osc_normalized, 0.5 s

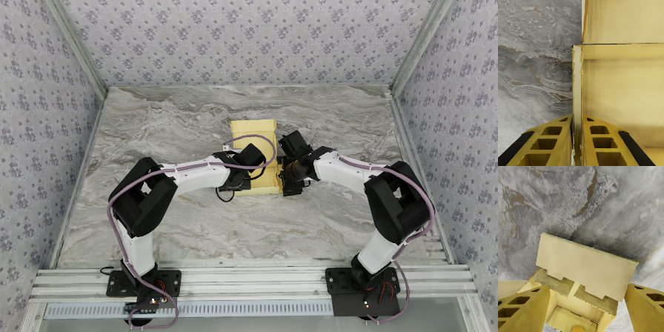R 311 -102 45, 32 24 -92, -92 -15 -36, 68. L 305 59 33, 41 4 -91, 5 -100 -2, 6. Camera -186 15 942, 52 -1 -86, -1 -100 0

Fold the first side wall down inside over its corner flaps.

[0.004, -0.064, 0.035, 0.000, 0.000, 0.000, -0.45, 0.000, 0.000, 0.000, 0.000, 0.000, 0.000, 1.00]
